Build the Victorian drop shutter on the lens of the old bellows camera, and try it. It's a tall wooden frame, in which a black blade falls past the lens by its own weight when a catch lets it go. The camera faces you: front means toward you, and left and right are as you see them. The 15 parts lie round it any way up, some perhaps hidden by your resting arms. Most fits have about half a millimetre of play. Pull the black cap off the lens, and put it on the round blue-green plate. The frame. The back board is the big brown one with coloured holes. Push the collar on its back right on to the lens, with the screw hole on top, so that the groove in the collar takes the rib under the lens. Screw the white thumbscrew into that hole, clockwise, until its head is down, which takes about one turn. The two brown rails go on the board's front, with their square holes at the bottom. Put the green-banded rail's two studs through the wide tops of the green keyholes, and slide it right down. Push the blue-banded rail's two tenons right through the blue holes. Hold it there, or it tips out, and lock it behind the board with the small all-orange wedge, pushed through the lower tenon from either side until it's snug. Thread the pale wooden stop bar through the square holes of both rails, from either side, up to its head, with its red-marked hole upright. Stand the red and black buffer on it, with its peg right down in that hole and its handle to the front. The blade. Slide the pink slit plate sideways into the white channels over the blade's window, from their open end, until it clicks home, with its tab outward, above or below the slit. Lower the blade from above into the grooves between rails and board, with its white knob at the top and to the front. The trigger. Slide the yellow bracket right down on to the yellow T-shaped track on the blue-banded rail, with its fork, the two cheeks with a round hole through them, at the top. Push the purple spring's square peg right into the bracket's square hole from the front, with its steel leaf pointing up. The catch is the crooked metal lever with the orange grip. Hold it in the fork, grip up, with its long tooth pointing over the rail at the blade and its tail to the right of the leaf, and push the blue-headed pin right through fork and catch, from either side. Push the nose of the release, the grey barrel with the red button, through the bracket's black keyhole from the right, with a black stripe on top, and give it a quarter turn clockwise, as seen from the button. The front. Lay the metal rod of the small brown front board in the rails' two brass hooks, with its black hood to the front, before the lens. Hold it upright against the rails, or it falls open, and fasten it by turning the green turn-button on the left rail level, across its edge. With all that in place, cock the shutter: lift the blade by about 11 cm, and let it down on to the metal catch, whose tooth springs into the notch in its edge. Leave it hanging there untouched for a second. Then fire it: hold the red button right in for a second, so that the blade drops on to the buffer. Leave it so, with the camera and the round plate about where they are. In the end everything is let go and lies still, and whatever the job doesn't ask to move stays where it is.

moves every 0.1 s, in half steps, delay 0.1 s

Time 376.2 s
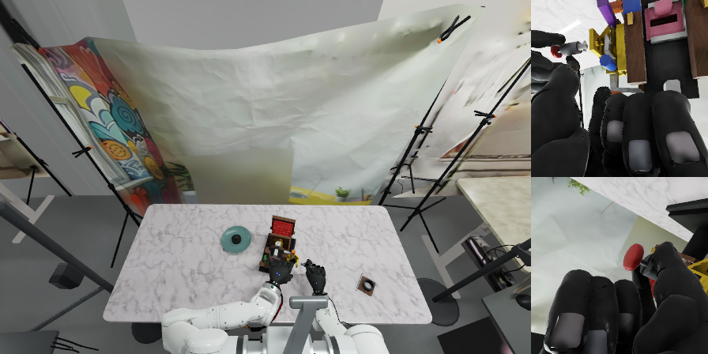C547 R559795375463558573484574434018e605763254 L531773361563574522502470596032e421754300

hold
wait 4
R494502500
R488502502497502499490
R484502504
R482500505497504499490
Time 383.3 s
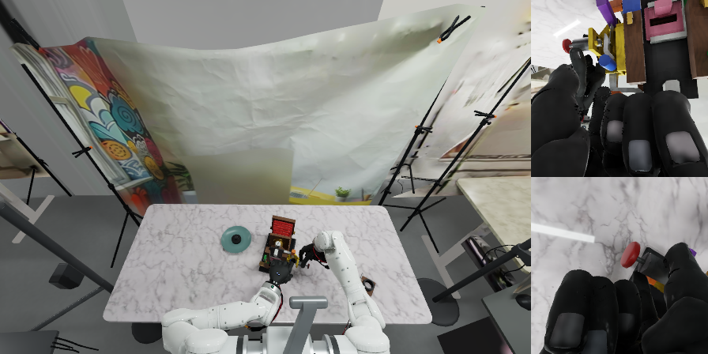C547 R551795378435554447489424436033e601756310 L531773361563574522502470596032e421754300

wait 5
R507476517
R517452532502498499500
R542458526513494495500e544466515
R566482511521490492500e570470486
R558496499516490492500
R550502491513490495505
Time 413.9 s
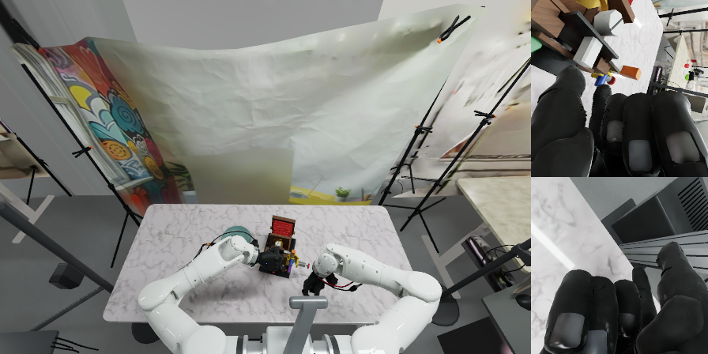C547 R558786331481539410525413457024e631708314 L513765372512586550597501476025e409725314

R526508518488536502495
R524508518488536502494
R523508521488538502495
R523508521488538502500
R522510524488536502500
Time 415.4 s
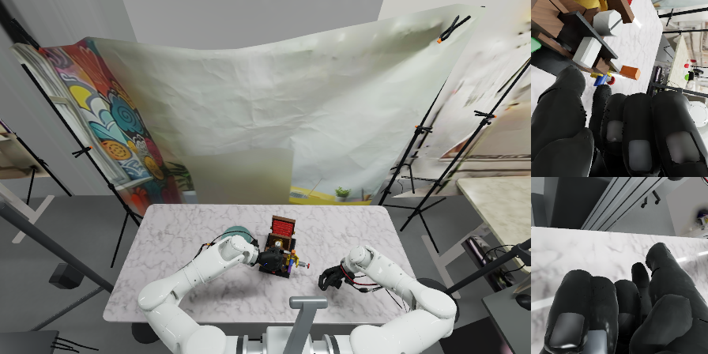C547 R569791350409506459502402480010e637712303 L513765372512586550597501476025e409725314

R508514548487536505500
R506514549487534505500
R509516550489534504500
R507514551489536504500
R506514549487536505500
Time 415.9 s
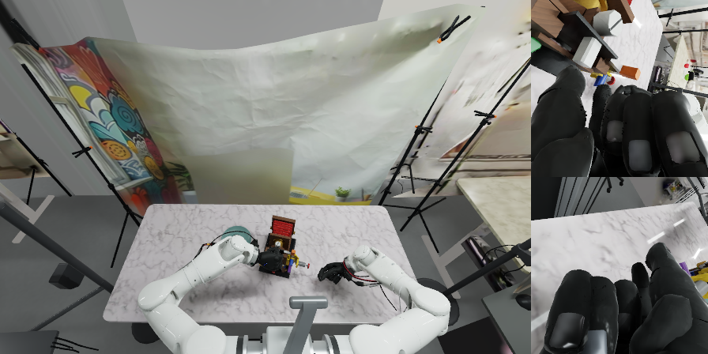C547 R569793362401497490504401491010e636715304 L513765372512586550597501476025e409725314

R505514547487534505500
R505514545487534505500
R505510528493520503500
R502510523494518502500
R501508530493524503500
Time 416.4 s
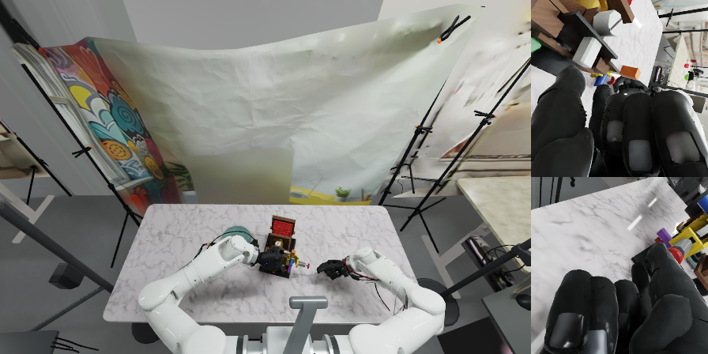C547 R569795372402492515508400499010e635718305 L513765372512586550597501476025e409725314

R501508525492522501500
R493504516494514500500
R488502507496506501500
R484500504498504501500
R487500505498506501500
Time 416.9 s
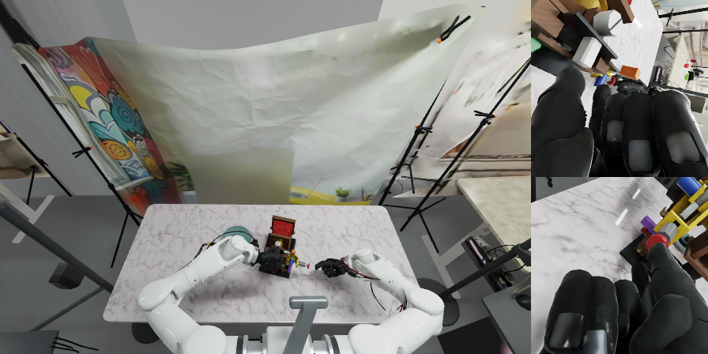C547 R567796376404492527509400502010e634719305 L513765372512586550597501476025e409725314

R489500504
R489502504498504501500
R491500504
R496500500
hold
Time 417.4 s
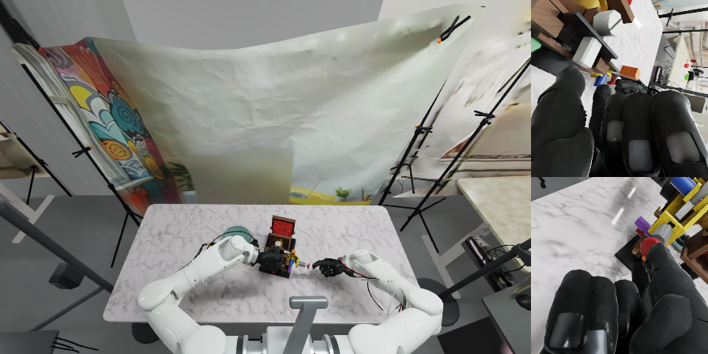C547 R564796377405491530511401503010e634719305 L513765372512586550597501476025e409725315

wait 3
L500502506504490511500
L502502510511482522500
L507498508512480525500
L507500508512480525500
L507500508511482524500e525490531
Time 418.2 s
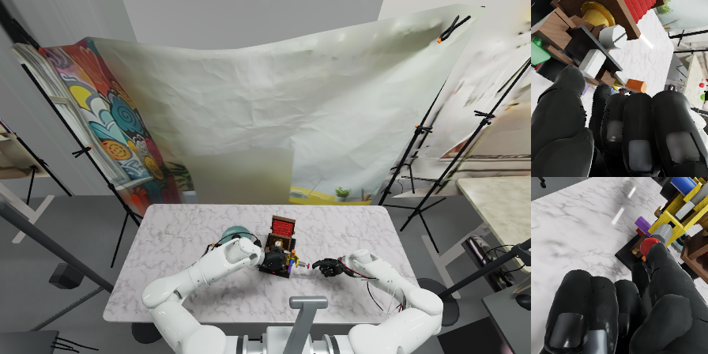C547 R564796377405491530510401503010e634719305 L513766375488582556598520492026e413726318

L505502507511480524500e529484536
L502504510513480527500
L507504508512482525500
L507504508512482525500e546488540
L505506507510480526500e549476543
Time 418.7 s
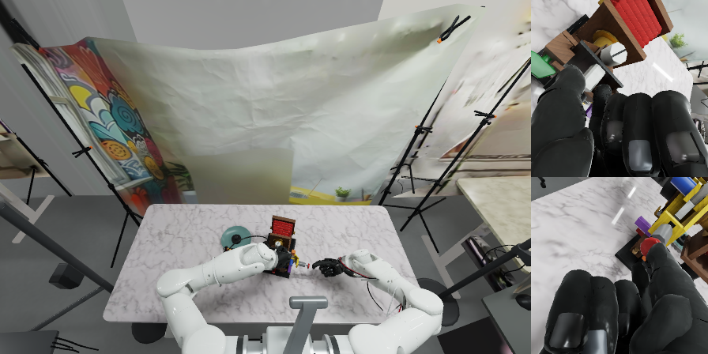C547 R564796377405491530510401503010e634719305 L515766377460570559590541512026e423725327

L501506513513480527500
L502508512513480527500
L501510508511478528500e561460541
L499512509511478528500e563444542
L496510512513480529500
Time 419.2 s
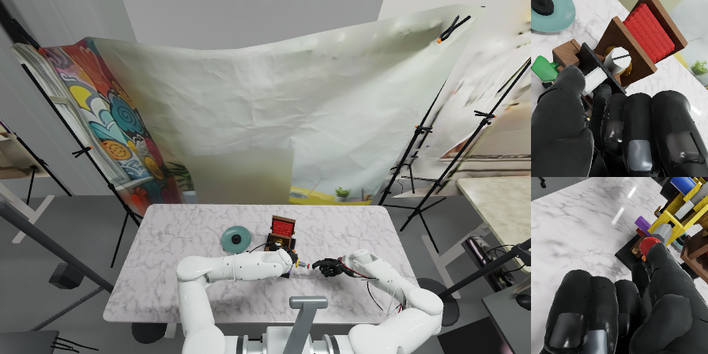C547 R564796377405491530510401503010e634719305 L516768379435552555574558533026e437719337

L494516511513480527500
L489518511508484516500e543462518
L500500500500500500500
L500500500500500500500
L497500499
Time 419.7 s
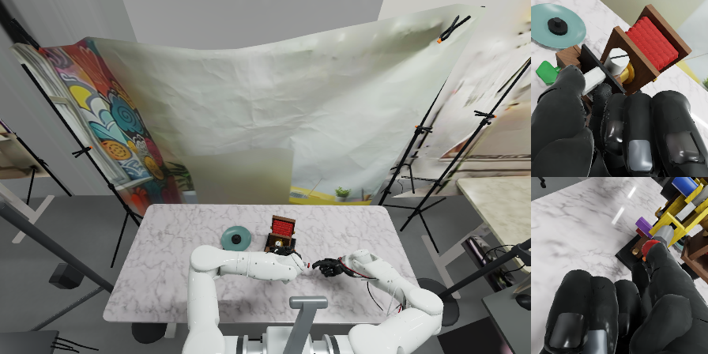C547 R564796377405491530510401503010e634719305 L517767378427543553566563541025e447711341

hold
hold
Le499520496
hold
L500504500e501492502
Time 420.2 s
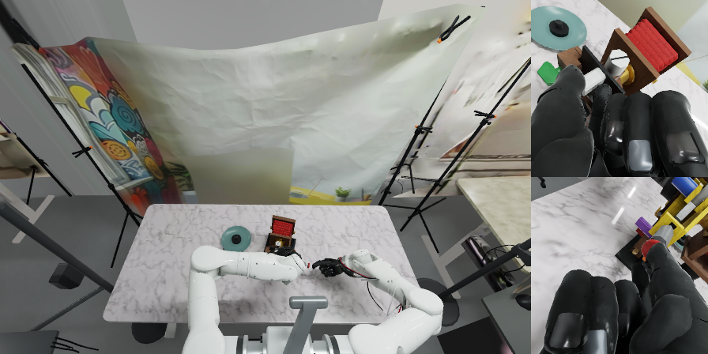C547 R564796377405491530510401503010e634719305 L517767378426542553566563542025e447712341

Le501484504
hold
hold
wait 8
L499490492496504495500
L500474483493510488500
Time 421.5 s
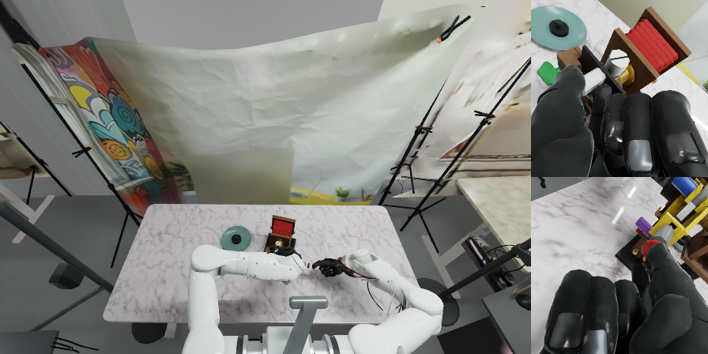C547 R564796377405491530510401503010e634719305 L517767377427544553567563540025e445710341

L499470487492516479500e444464488
L500478494490520474500e433464481
L495486498490520474500
L496490495488522475500
L495494493488522475500e433486466
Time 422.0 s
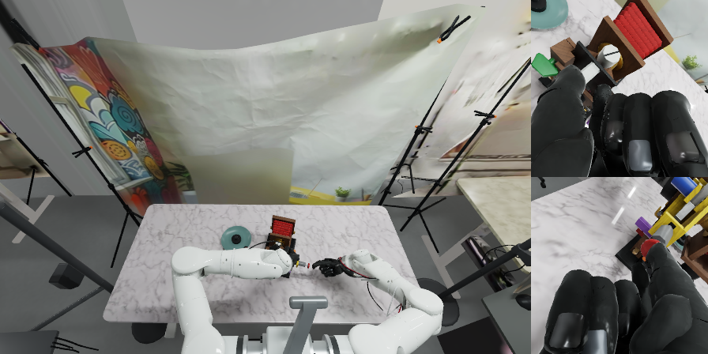C547 R564796377405491530510401503010e634719305 L518762375449563559585549521026e430706336

L493496494488520475500e437478464
L491498499488520475500
L489502500488520475500
L487506501488520475500
L488508502488520475500e459496467
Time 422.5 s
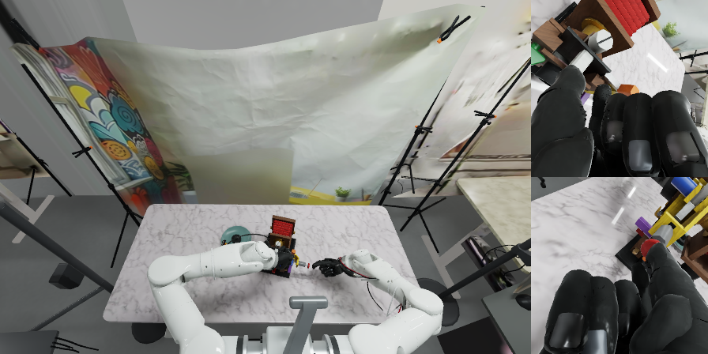C547 R564796377405491530510401503010e634719305 L517761374479578559596528497026e416704327

L484512504486518475500e467496470
L483512507486518475500
L484512508488518475500
L485514506488520475500
L487512505492510486500
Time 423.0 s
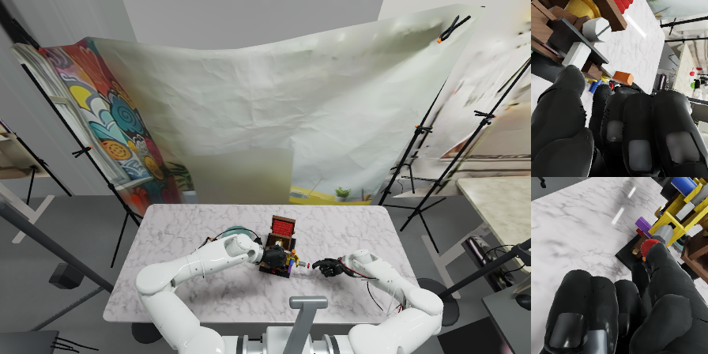C547 R564796377405491530510401503010e634719305 L515763374511585551597502476026e410705321

L491510505
L497504499
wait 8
L504510516
L506516528
L506518528
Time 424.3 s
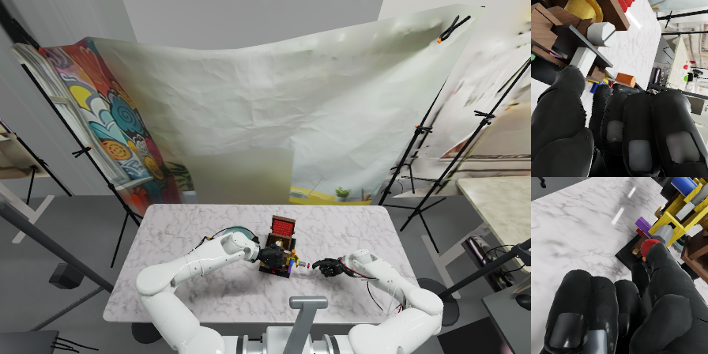C547 R564796377405491530510401503010e634719305 L515765377512586550597501476026e410707321

L505518518498502501500
L504520509
L502518506
L501516504
L501510504
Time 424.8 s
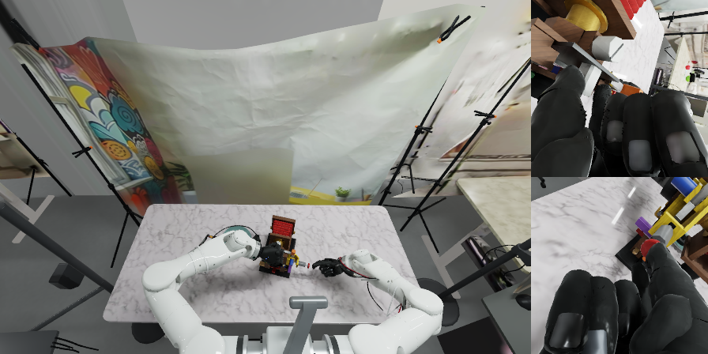C547 R564796377405491530510401503010e634719305 L515770380512586550597501475026e413708324

L503512501
L503512501
L502514499
L501506502500502500473
L500502500500502500473
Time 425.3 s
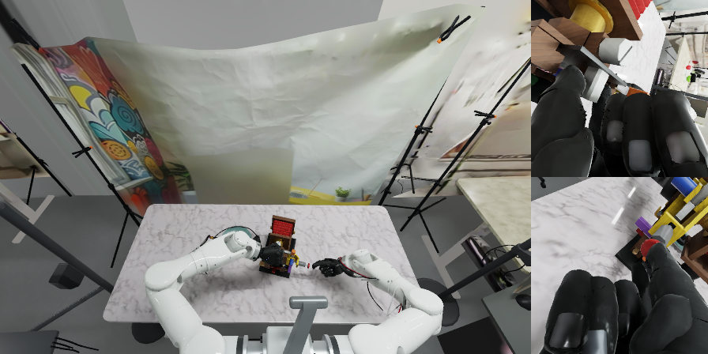C547 R564796377405491530510401503010e634719305 L515772381512586549597501475015e413709324

L501498502500500500490
L501498502500500500490
L501498502500500500490
L500498500
L500498500
L501498502
L501498502
L500492500
L500488500
L501476502
L501468502
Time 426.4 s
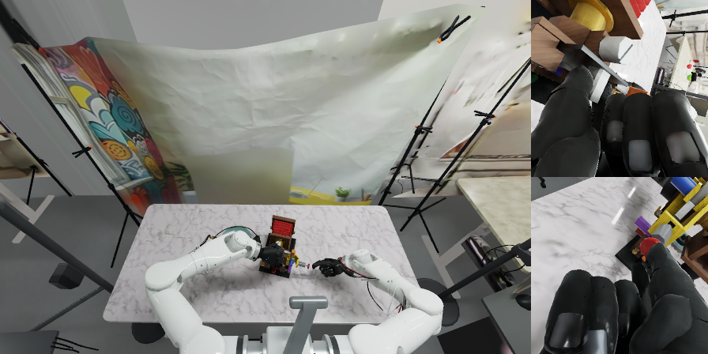C547 R564796377405491530510401503010e634719305 L515771380512586549597501475015e413708324

L501452502
L503442501
L503434503
L503434501
L503432501
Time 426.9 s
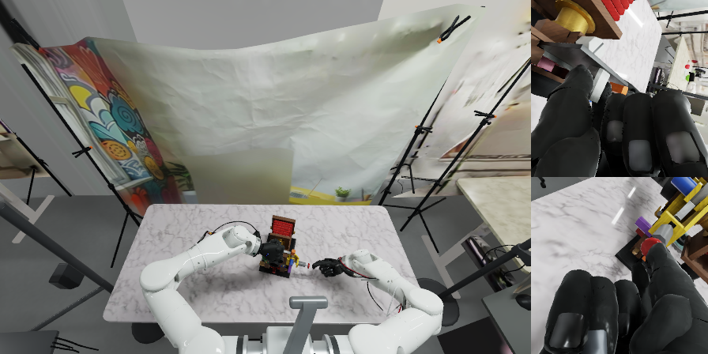C547 R564796377405491530510401503010e634719305 L515759380511587549597501475015e412704323

L503432501
L503438501
L503444501
L503456501
L503466501
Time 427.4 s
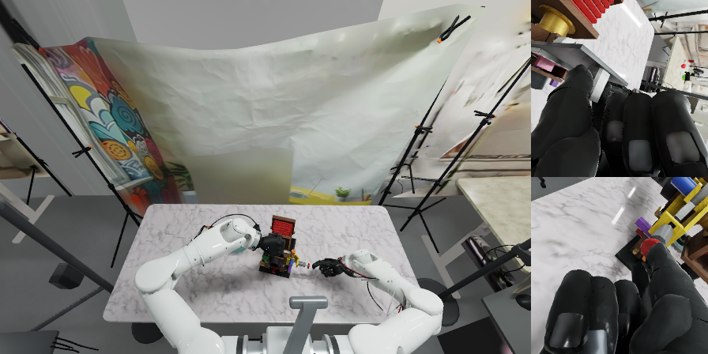C547 R564796377405491530510401503010e634719305 L515746380512586549597501475015e411700323

L502480499
L502488499
L500494500
L500494500
L502494499
L503494501
L503494501
L502494499
L502494499
L502494499
L503494501
L503494501
L502496499
L502496499
L502496499
L502496499
L503496501
L501496502
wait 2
L500502500
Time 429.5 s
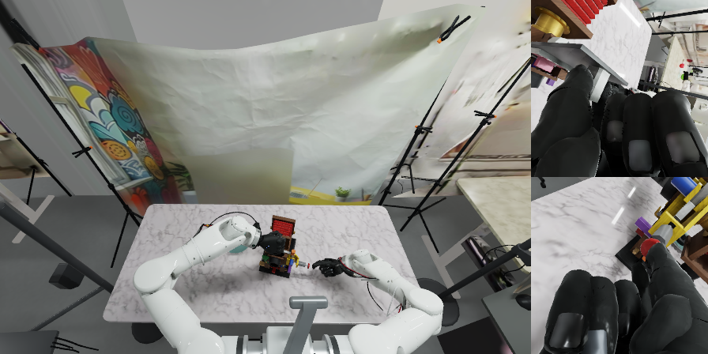C547 R564796377405491530510401503010e634719305 L515744380512586549597501475015e411699323

L500506500
L500508500
L500512500
L500514500
L500516500
L500516500
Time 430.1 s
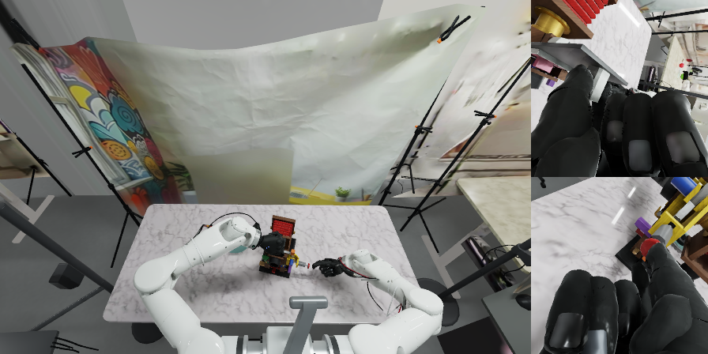C547 R564796377405491530510401503010e634719305 L515746380512586549597501475015e411699323

L500516500
L500516500
L500518500
L500518500
L500516500
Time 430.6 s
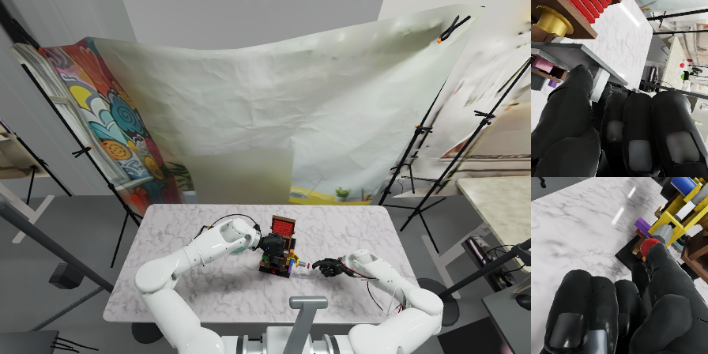C547 R564796377405491530510401503010e634719305 L516749380512586549597501475014e411700323

L500516500
L500518500
L500512500
L500500500
L500500500500500500491
